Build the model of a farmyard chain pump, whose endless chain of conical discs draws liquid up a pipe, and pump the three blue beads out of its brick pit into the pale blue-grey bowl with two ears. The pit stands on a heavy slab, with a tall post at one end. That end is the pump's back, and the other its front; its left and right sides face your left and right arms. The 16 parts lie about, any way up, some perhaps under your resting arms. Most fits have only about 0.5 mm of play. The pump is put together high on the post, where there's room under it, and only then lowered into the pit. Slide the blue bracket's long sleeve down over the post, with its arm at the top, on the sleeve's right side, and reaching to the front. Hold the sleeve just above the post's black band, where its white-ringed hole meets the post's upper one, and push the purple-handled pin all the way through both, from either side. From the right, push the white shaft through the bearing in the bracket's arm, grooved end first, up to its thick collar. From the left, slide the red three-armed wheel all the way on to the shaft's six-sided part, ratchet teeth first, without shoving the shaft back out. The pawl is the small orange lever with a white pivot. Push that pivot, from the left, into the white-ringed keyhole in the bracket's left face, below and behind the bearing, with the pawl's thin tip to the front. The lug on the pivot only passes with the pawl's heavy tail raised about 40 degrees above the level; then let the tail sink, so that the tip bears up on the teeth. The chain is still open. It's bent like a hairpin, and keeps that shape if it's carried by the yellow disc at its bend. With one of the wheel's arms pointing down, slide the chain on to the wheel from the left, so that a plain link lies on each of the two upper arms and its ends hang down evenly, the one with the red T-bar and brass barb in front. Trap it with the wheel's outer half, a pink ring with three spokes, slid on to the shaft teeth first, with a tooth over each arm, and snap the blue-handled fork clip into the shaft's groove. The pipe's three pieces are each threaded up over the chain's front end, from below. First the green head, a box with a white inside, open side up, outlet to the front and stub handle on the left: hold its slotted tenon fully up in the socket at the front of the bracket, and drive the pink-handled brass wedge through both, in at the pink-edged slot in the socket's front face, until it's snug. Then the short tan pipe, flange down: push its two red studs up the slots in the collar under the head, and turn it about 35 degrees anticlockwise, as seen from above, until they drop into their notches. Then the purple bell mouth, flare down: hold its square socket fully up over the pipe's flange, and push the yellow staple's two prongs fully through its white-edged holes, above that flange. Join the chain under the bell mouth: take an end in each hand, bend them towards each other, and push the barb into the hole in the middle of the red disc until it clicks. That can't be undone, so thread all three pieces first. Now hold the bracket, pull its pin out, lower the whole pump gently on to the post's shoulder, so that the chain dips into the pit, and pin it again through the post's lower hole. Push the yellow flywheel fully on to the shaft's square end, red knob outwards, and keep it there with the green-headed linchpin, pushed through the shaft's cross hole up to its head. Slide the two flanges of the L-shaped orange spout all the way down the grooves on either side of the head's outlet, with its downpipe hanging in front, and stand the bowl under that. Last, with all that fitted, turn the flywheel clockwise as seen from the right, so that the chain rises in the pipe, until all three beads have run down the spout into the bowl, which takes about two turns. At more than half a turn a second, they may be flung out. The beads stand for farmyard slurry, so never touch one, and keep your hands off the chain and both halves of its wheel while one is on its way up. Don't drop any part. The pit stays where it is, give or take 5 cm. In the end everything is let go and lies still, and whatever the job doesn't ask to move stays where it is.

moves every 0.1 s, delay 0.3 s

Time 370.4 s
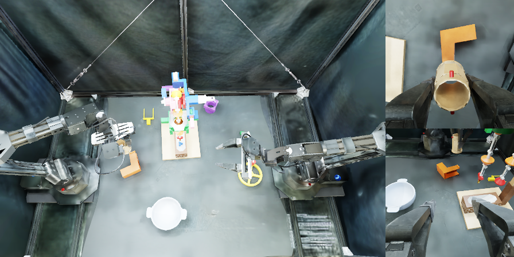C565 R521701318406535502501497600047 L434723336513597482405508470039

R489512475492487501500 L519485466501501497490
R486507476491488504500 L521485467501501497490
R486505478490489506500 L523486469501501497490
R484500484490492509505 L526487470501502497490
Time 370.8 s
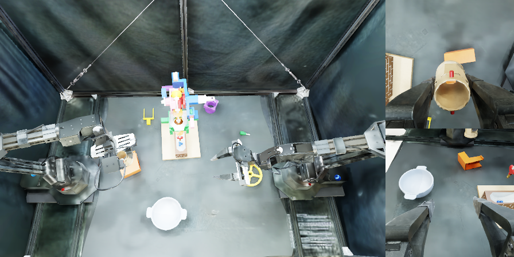C565 R518710308411542483482502598051 L439717321516597483405510471039

R483494491491495512505 L529489472501502497490
R482492496492497513500 L532490473500501496490
R483490503494500514500 L535491476500500496490
R484488510496503515500 L538493479500501496490
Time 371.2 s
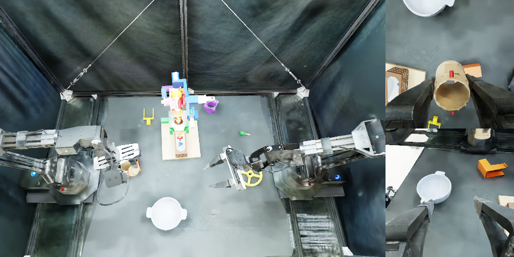C565 R513712301412535469470508595053 L445712312520597483405515472039

R485486515496505516500 L540494481500501496490
R491489511497504511500 L542496486500501495490
R497493506498502506500 L544497490499500495490
R500496502 L545499493499500495490
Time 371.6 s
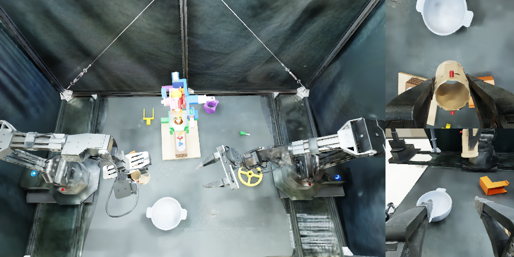C565 R507710301408520466467509594055 L456708303525595483406520473039

R501496500 L545500497499500496490
R501496500 L545503500498501496490
R501496501 L543503502498501496490
R501496500 L531503505499499497490
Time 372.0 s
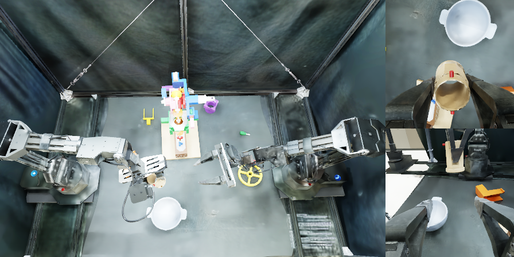C565 R504709304406511468469508595055 L472706300532593482407527474039

R501497499 L526504506499499498490
R501497500 L524504507499500498490
R501497500 L523504508
R501498500 L520503508499499498490
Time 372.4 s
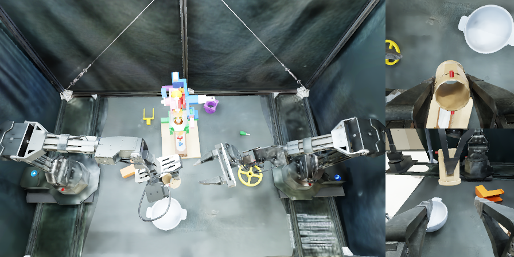C565 R504708304406511468469508595055 L484706300535592480408530475039

L517504505
L515502505
L513502505499500499490
L512503505
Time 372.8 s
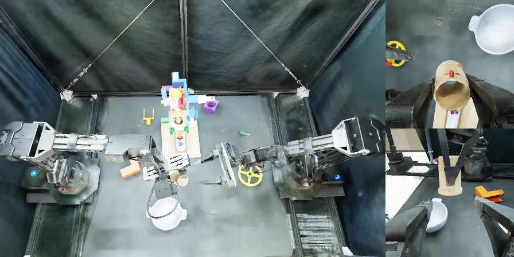C565 R504708304406510468469508595055 L490707302537591480408531475039

L512503506
L511502505499499499490
L509502504
L506502503
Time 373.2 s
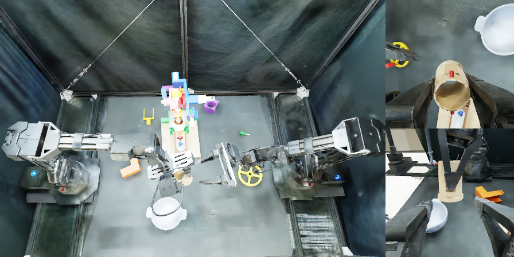C565 R504708304406510468469508595055 L494707303538590479409532475039

L505501503
L504501502
L504501502
L504502503
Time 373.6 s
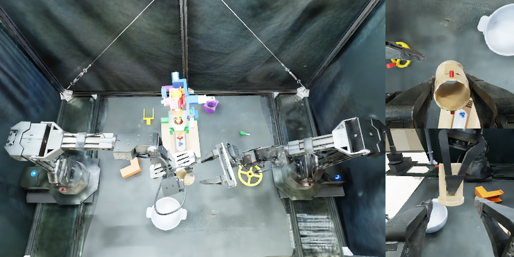C565 R504708304406510468469508595055 L495708303538590478409532475039

L503501502
L502501501
hold
hold
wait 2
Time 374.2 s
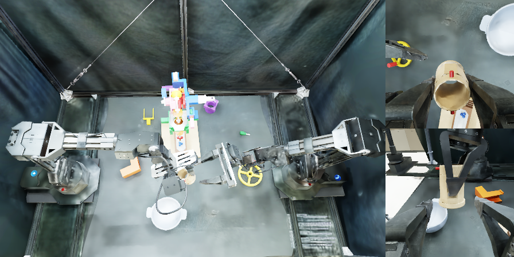C565 R504708304406510468469508595055 L496708304538590478409533474039

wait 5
R491501498
R484501496
R480500494499500501500
R485498493
R487498495
R486497495
R486497495
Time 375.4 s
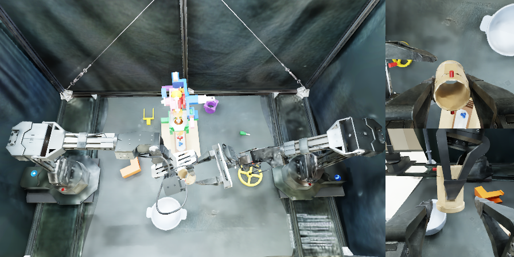C565 R501709304405510469470508595055 L496708304539590478409533474039

R487497494
R488497495
R491497496
R492498496
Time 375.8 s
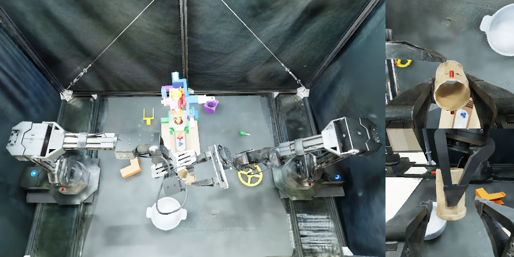C565 R497709303405510469470509595055 L496708304539590478409533474039

R490498495
R492498496
R494497496
R496497496
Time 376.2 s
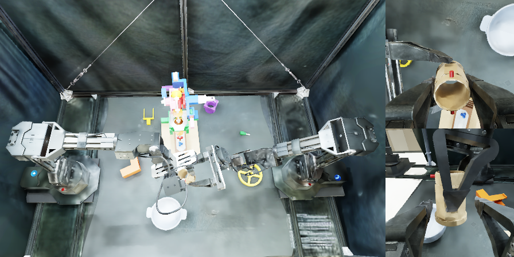C565 R495709302405510469470509595055 L496708304539590478409533474039

R496497497
R496497496
R496497496
R497497497
R499499499
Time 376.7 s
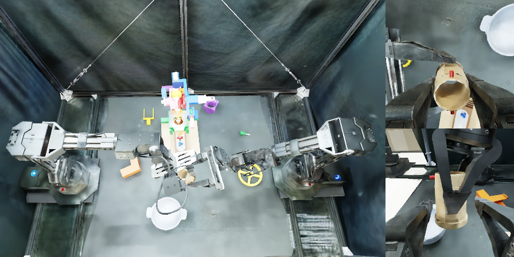C565 R494709302405510469470509595055 L496708304539590478409533474039

hold
hold
hold
R500500500500500500472
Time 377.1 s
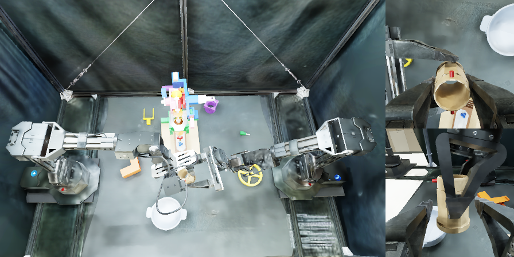C565 R493709301406509468469509595055 L496708304539590478409533474039

R500499500500500500472
R500499500499500500483
R500499501499500500489
R500499501500500500489
R500499500500500500489
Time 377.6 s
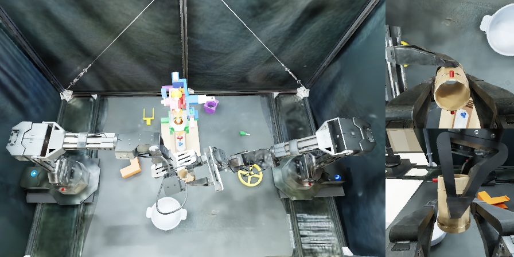C565 R493709301406509468469509595038 L496708304539590478409533474039

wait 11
L500500500500500500514
L500500500500500500509
L500500501500500500506
hold
hold
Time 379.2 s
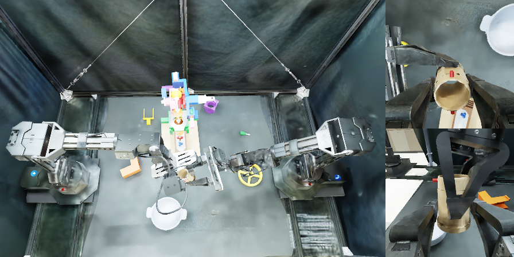C565 R493709301406510468469509595038 L496708304539590478409533474041

hold
L496492502
L493485504
L489473507
L486461509
L489469508
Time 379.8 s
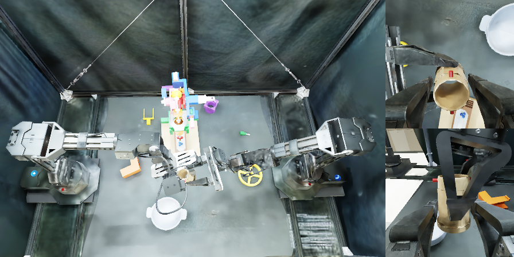C565 R493709301406510468469509595038 L496708304538590478409532474048

L494482505
L497492502
L498493501
L499493502
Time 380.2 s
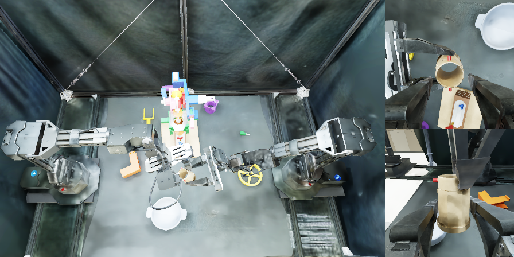C565 R493709301406510468469509595038 L492700306537590478409532474048

L499493502
L499494502
L500497501
hold
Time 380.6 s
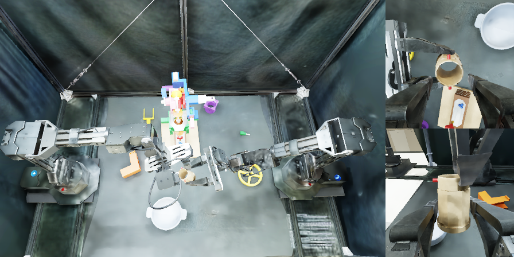C565 R493709301406510468469509595038 L492699306537590478409532474048

hold
hold
hold
L493496498495496495500
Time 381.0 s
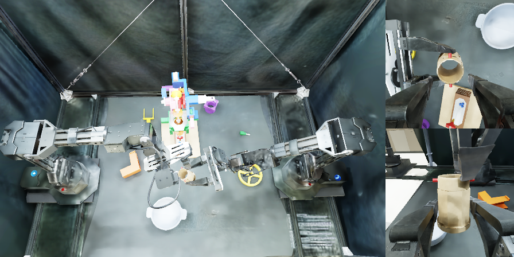C565 R493709301406510468469509595038 L492698306538590478409533474048

L485491497489492490500
R490508509498505503490 L481492497487490489500
R481515519495509506490 L482497499487490491500
R478520522494511506490 L486500498488491493500
R480523525496513505490 L486502500488491493500
R482526529498514505490 L485503502488491493500
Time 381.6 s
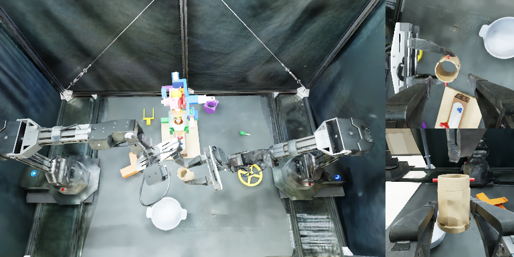C565 R492709303404506471472509596038 L487694305551581473416540463048

R485525527499513504490 L487503502489492493500
R489526529501514503490 L487504504489492493500
R492528531502516503490 L486505505488492493500
R495525528502514502490 L487506506489492494500
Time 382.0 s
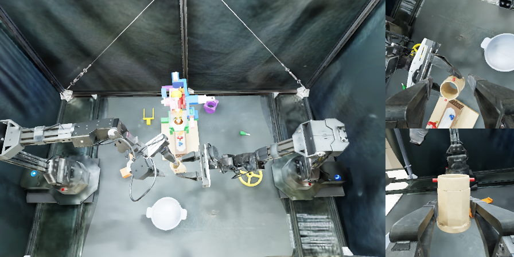C565 R485715311401499485485512598038 L482693305562572469424543451048

R499526527503514502490 L486507508488491494500
R501528529504515501490 L485508509487491493500
R502526524504513500490 L488509509488492494500
R505526524505514500490 L487510512488492494500
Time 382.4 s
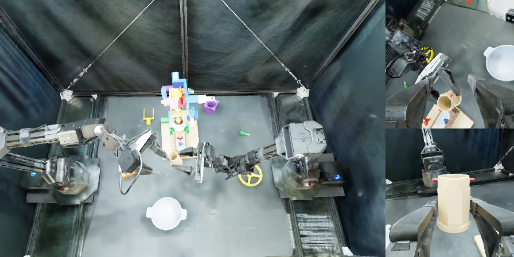C565 R482723323400494505504510599038 L477691306574559467436545438048

R508528527507515499490 L486511513486491494500
R507524521506512499490 L488511512487492495500
R508519521504512500490 L487511515486491494500
R509515524504514502490 L484513518484490493500
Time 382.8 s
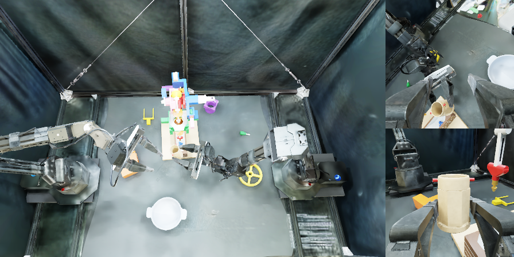C565 R482730332402492520519505598038 L472691309582547467446544428048

R509509521505513508490 L481514525482488491500
R507502515507510514490 L480515527481488490500
R504500506505505511490 L480515530480488490500
R503502501502502505490 L480516532480489490500
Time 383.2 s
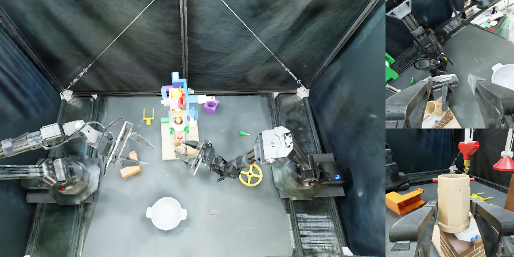C565 R485736342408487538538499592038 L466692315591530472461538416048

R501503499 L481517533480489490500
R500503498 L481518535481489489500
R500504497 L487517524485493493500
R500505497 L488516525486494493500
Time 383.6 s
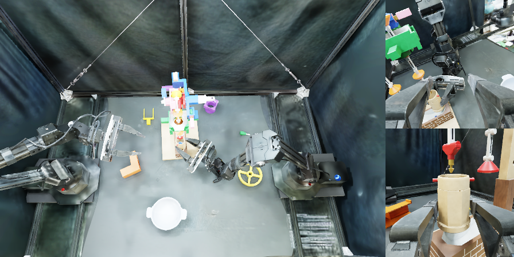C565 R486736346414474543545499589038 L459694323597513480477528407048

R500504497 L488517524485494494500
R500503497 L487517526486493494500
R500500498 L489516523487494495500
L491514518489496495500
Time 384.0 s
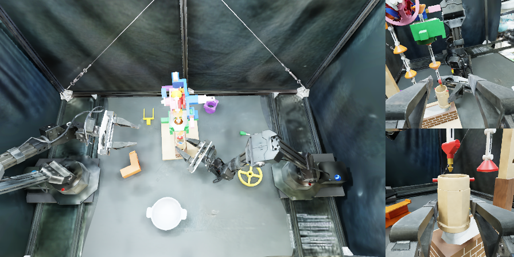C565 R486736346414474544545499589038 L453697334600496491492515402048

L493513514490497496500
L494513511492498497500
L495512508493498498500
L496512507493499499500
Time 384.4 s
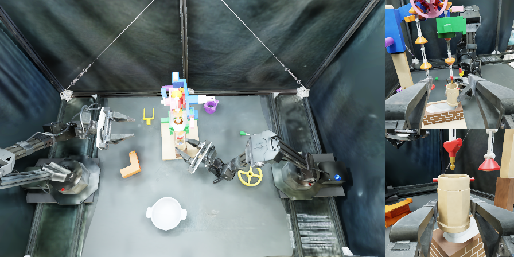C565 R486736345413475543545499589038 L449699341599488498499507400048

L496511506493499499500
L496511506493499499500
L496511506494498498500
L497510504494499499500
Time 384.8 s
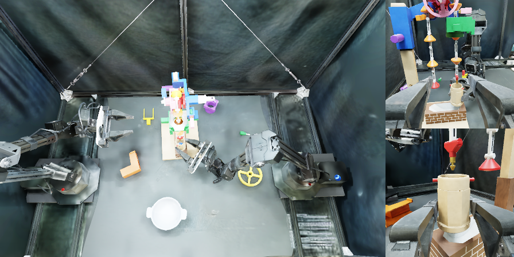C565 R486736345413475543545499589038 L448700345599484502503502400048

L498509501495500500500
L499509499495500501500
L500509498496501501500
L500509498496501501500
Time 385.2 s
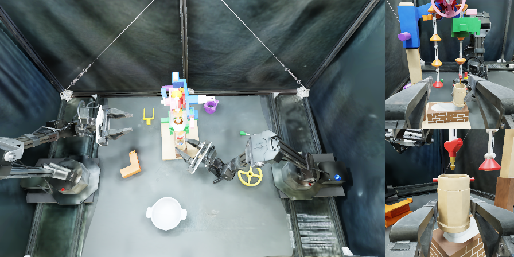C565 R486736345413475543545499590038 L447701347598482504504500400048

L500509498496500501500
L500507497496501500500
L500505498
L500502499
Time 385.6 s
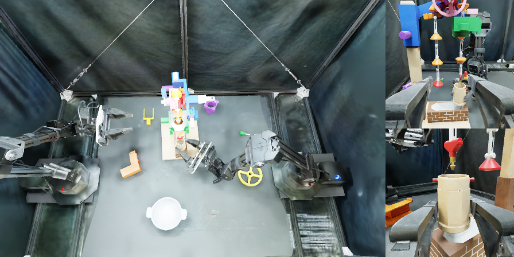C565 R486736345413475543545499590038 L446702348598482505504498400048

hold
hold
hold
hold
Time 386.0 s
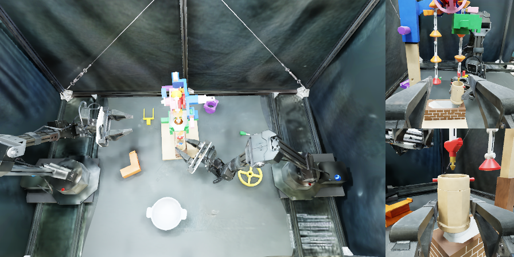C565 R486736345413475543545499590038 L446703347598482505504495400048

R500494499
R501488498
R501480498
R500475499
R500473501
R500473501
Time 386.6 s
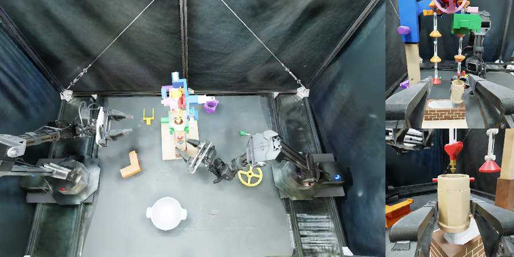C565 R486735345413475543544500590038 L446703347598482505504495400048

R501471501
R501472501
R500471502
R500471502
